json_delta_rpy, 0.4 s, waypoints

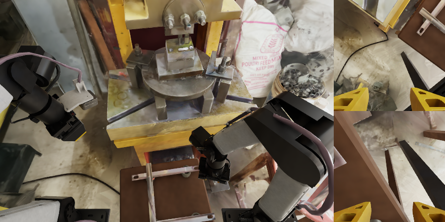R 152 -168 627, -9 -7 -99, -25 -96 10, 39. L 213 244 896, 14 -15 -98, -71 -70 0, 39. Camera -59 -19 1347, 58 2 -81, 0 -100 -2

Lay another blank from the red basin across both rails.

{"right": {"position": {"x": 38.7, "y": -162.8, "z": -8.6}, "rotation": {"roll": 0.9, "pitch": -1.9, "yaw": -13.7}, "grip": 0.43}, "left": {"position": {"x": 0.0, "y": -0.3, "z": -0.2}, "grip": 0.43}}
